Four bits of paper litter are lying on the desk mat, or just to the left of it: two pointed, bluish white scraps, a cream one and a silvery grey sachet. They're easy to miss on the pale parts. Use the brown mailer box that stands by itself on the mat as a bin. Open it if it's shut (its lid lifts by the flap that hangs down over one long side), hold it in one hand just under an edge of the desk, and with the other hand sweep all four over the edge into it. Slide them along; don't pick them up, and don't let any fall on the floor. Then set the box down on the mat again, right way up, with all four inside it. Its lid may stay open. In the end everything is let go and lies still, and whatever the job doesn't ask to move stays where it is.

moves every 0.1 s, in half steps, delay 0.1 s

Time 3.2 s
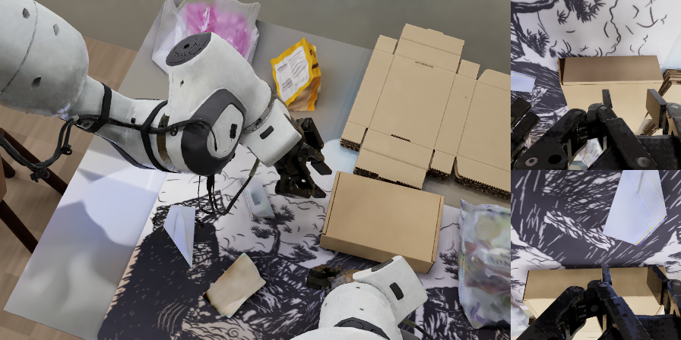C564 R537728316513587548404500527041e512585237 L528720352556581484528500596040e410600323

hold
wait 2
R504514515 L503514497
R508528529502500499500 L508528492
R513538545504498498500 L513542490
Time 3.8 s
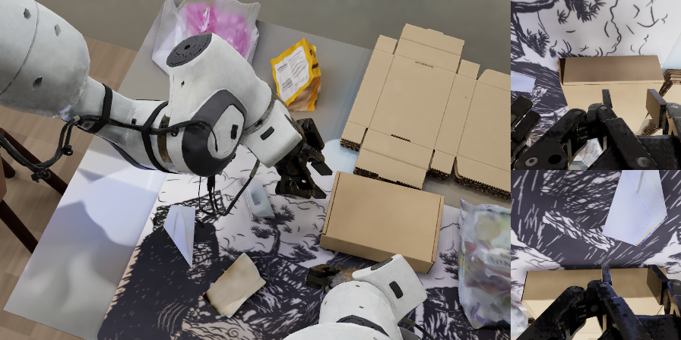C564 R538729318514587548404500527041e511587239 L528722351556581484528500596040e410601323

R507542543 L514544492
R503526532 L510532498e506530524
R503510523 L506520499e497524519
R502500514 L503514503
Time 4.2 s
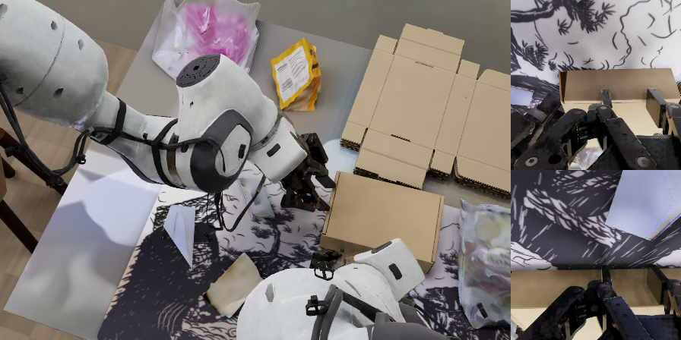C564 R540735326514586549404500527041e507594250 L531729349556581484528500596040e413606327

R504502514 L503514501
R503496512 L504514498
R501490506 L504514498
R500474504 L501514497
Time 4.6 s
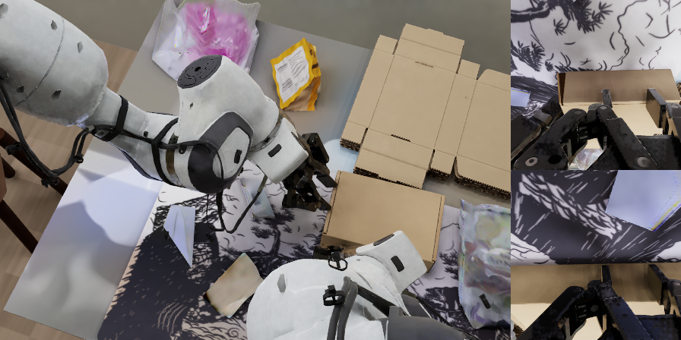C564 R541735327514586549404500527041e509593251 L531729350556581484527500596040e413607328

R500460504 L501514497
R500450504504500500500 L498514496
R501448506506500498500 L498514496e492516512
R502450510506500498500 L498514496e492516512
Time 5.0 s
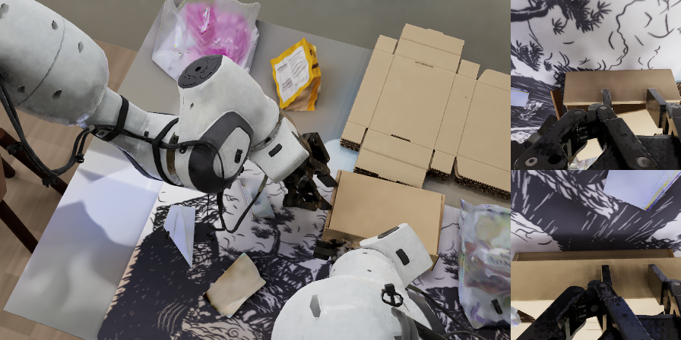C564 R541727328513586550404500526041e514587244 L531729350556581484527499596040e413607328

R503452512506500498500 L498514496
R506456513 L498514496
R507462510504500498500 L498512496
R501474506 L498512496
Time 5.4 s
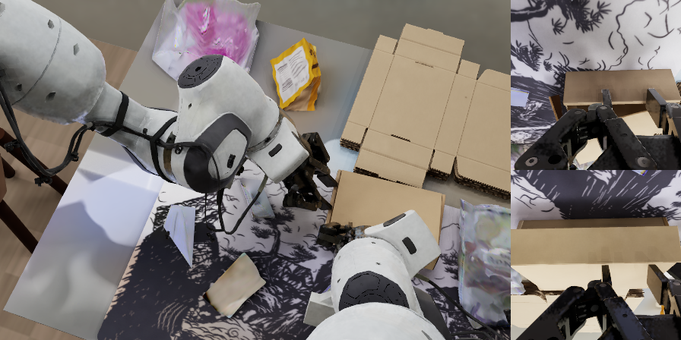C564 R541718331514583553403500526041e517583236 L531729350557581484527499596040e411608329

R502484504 L498514496
R496498480 L498514496
R492506460 L498512496e496514511
R488520451 L498512496e494516511
